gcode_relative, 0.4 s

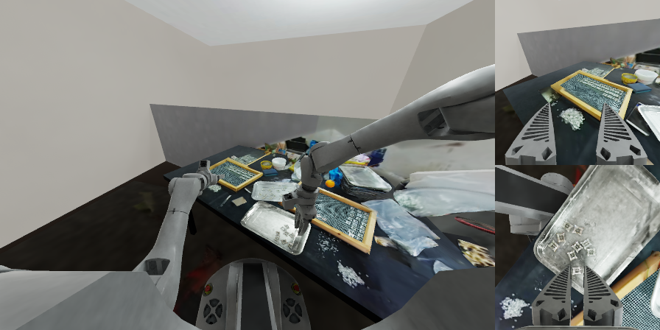R 214 -216 24, 0 0 -100, 100 7 0, 31. L 511 231 139, 90 0 -44, 0 -100 0, 119. Base. Camera -242 23 595, 89 0 -45, 0 -100 0

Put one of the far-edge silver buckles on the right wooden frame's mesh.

T1 G91 G1 X0.2 Y-0.7 Z-4.7 A0.0 B0.1 C-0.3 S32.9
